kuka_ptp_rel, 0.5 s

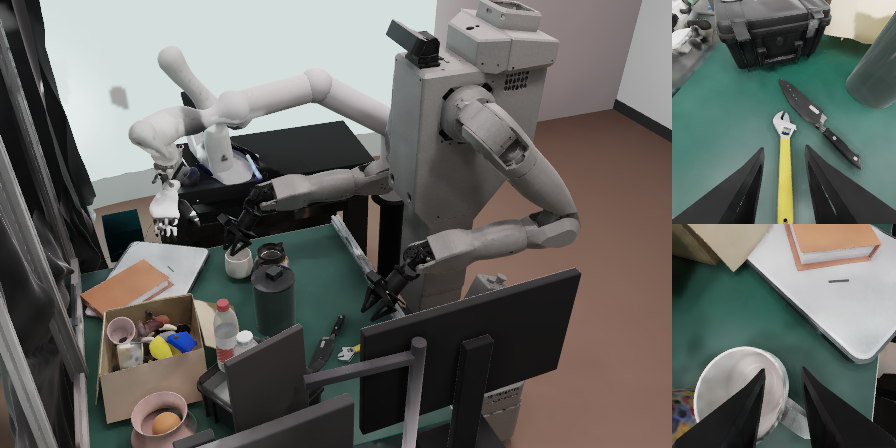R joints -3 -12 -1 88 9 -45 29, 632 -262 85, 64 23 -74, 34 -94 0, 38. L joints -43 6 -6 -127 15 29 -24, 324 233 129, 76 18 -62, 24 -97 0, 41. Camera 873 1507 1388, -27 -78 -56, -94 33 0

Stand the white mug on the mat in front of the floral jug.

R: PTP_REL {A1 0.08, A2 0.83, A3 -0.64, A4 0.19, A5 2.08, A6 -0.17, A7 1.09}
R: GRIP(0.0)
L: GRIP(41.3)
